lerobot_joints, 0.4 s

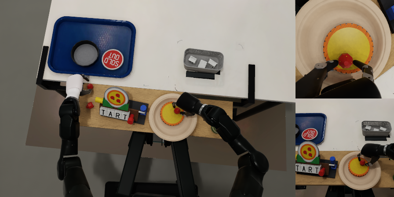R joints -47 -31 46 12 -30 -12 33, 452 -62 29, -14 21 -97, 58 81 9, 31, tips 0 99 183, 1 144 180, -8 100 123, -30 101 120, -51 110 120. L joints -29 29 5 14 58 5 -41, 529 364 35, 24 -44 -86, 91 40 5, 40, tips 12 105 185, 12 158 185, 14 106 127, 37 110 123, 59 116 121. Camera 226 54 1233, 22 2 -98, 9 -100 0
{"right_j1.pos": -47.4, "right_j2.pos": -30.6, "right_j3.pos": 46.0, "right_j4.pos": 11.8, "right_j5.pos": -30.3, "right_j6.pos": -12.2, "right_j7.pos": 33.2, "right_grip.pos": 44, "right_thumb_x.pos": -0.3, "right_thumb_y.pos": 99.2, "right_thumb_z.pos": 182.5, "right_index_x.pos": 0.8, "right_index_y.pos": 144.3, "right_index_z.pos": 180.5, "right_middle_x.pos": -7.9, "right_middle_y.pos": 100.3, "right_middle_z.pos": 123.4, "right_ring_x.pos": -29.8, "right_ring_y.pos": 100.9, "right_ring_z.pos": 120.1, "right_little_x.pos": -51.3, "right_little_y.pos": 110.0, "right_little_z.pos": 120.0, "left_j1.pos": -28.9, "left_j2.pos": 29.4, "left_j3.pos": 5.4, "left_j4.pos": 13.5, "left_j5.pos": 58.5, "left_j6.pos": 5.3, "left_j7.pos": -41.0, "left_grip.pos": 55, "left_thumb_x.pos": 12.3, "left_thumb_y.pos": 104.8, "left_thumb_z.pos": 185.0, "left_index_x.pos": 12.1, "left_index_y.pos": 158.3, "left_index_z.pos": 185.3, "left_middle_x.pos": 14.4, "left_middle_y.pos": 105.7, "left_middle_z.pos": 127.1, "left_ring_x.pos": 36.8, "left_ring_y.pos": 110.2, "left_ring_z.pos": 123.1, "left_little_x.pos": 58.9, "left_little_y.pos": 116.0, "left_little_z.pos": 120.7}

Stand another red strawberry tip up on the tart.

{"right_j1.pos": -47.4, "right_j2.pos": -30.6, "right_j3.pos": 46.0, "right_j4.pos": 11.8, "right_j5.pos": -30.3, "right_j6.pos": -12.2, "right_j7.pos": 33.2, "right_grip.pos": 51, "right_thumb_x.pos": -0.3, "right_thumb_y.pos": 99.1, "right_thumb_z.pos": 182.5, "right_index_x.pos": 0.8, "right_index_y.pos": 144.1, "right_index_z.pos": 180.4, "right_middle_x.pos": -7.9, "right_middle_y.pos": 100.3, "right_middle_z.pos": 123.4, "right_ring_x.pos": -29.7, "right_ring_y.pos": 100.9, "right_ring_z.pos": 120.0, "right_little_x.pos": -51.3, "right_little_y.pos": 110.0, "right_little_z.pos": 120.0, "left_j1.pos": -28.2, "left_j2.pos": 28.4, "left_j3.pos": 5.0, "left_j4.pos": 17.4, "left_j5.pos": 59.0, "left_j6.pos": 3.4, "left_j7.pos": -36.4, "left_grip.pos": 63, "left_thumb_x.pos": 12.2, "left_thumb_y.pos": 105.5, "left_thumb_z.pos": 184.8, "left_index_x.pos": 12.1, "left_index_y.pos": 157.4, "left_index_z.pos": 185.2, "left_middle_x.pos": 14.4, "left_middle_y.pos": 105.7, "left_middle_z.pos": 127.1, "left_ring_x.pos": 36.8, "left_ring_y.pos": 110.2, "left_ring_z.pos": 123.0, "left_little_x.pos": 58.9, "left_little_y.pos": 116.0, "left_little_z.pos": 120.7}
